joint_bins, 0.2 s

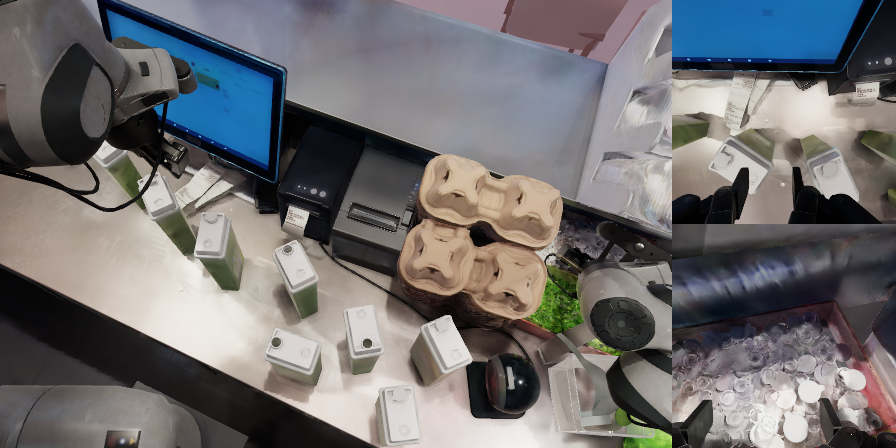R joints 110 -66 -112 -132 -135 127 98, 619 -297 57, 65 -16 -74, -24 -97 0, 88. L joints 24 -32 -3 -153 -6 128 28, 373 437 291, 14 -1 -99, -6 -100 0, 40. Camera 105 27 906, 41 18 -89, 41 -91 0

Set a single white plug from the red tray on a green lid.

128 129 129 127 128 128 129 247 128 128 128 128 128 128 128 115
